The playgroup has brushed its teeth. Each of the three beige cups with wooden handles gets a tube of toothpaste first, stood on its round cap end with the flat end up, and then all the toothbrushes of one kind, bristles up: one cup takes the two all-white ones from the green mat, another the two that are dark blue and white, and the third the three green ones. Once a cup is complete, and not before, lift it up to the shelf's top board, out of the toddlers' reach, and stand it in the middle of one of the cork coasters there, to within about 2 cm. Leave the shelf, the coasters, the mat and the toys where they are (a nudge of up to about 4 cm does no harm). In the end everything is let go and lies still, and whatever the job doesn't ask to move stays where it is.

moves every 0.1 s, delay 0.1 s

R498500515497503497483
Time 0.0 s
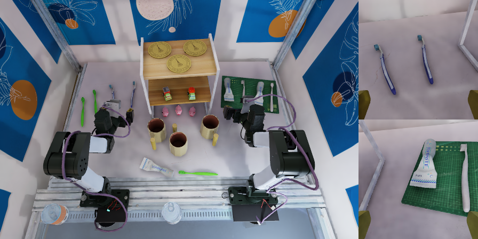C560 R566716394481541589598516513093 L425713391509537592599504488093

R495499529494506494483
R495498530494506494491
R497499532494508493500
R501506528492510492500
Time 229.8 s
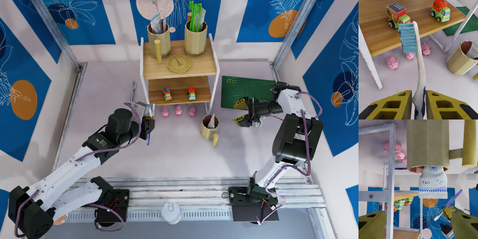C560 R558696372418555514483500401062 L474683360555550567582480447011

L545464511522507487490
L546462511523507487490
L533463509520505488490
L533460510521504487490
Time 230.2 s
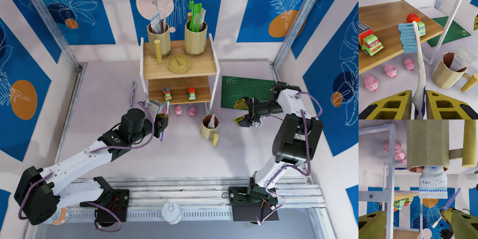C560 R558696372418555514483500401062 L487683362563542565576481438011

L536456511522505486490
L545455511523506486490
L535454508521505486490
L535448509523505485490
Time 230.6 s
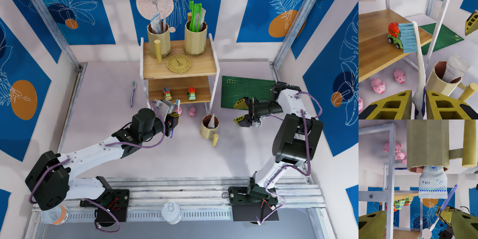C560 R558696372418555514483500401062 L498684366568535564572484432011

L537446510524505484490
L546449511524506484490
L535453506521505485490
L534452505521505485490
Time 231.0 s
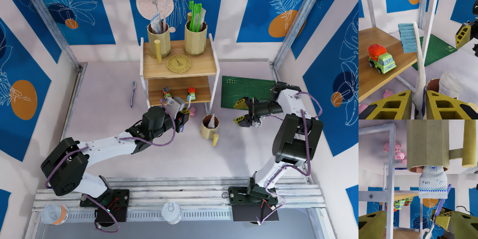C560 R558696372418555514483500401062 L509683370573525564568488427011

L535450505521505484490
L540451506521506484490
L535456502519506486490
L527456500518505486490
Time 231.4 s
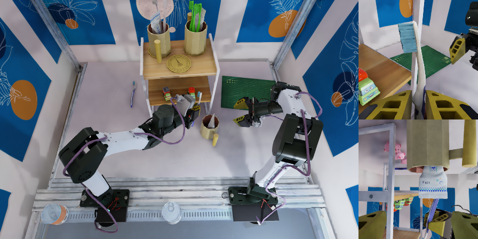C560 R558696372418555514483500401062 L520681375576515563565492424011

L523455498517505487490
L522455496516506487490
L519458494515506488490
L517461492513505489490
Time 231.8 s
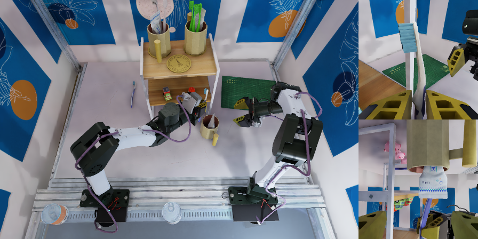C560 R558696372418555514483500401062 L525679378578509562563494423011

L515463491512505489490
L515464491512505490490
L514464491512505490490
L513465491512505490490
